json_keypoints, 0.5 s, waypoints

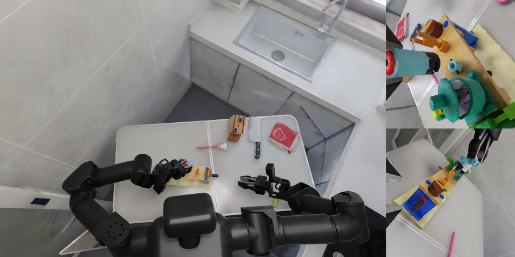R 206 -279 211, 31 83 -46, 64 -54 -54, 31. L 302 -2 258, 32 -54 -77, 76 64 -13, 34. Camera 76 -20 1373, 35 -2 -93, -8 -100 0
{"right": {"points": [168.9, -378.9, 266.3, 189.2, -265.3, 224.9, 221.8, -292.5, 197.3]}, "left": {"points": [262.7, 63.1, 350.5, 322.2, 15.0, 254.2, 281.2, -19.2, 261.0]}}

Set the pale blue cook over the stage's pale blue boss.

{"right": {"points": [134.0, -421.2, 247.4, 162.2, -311.5, 200.5, 188.7, -342.1, 171.5]}, "left": {"points": [254.7, 42.9, 340.3, 312.8, 8.2, 239.0, 283.3, -22.0, 241.2]}}
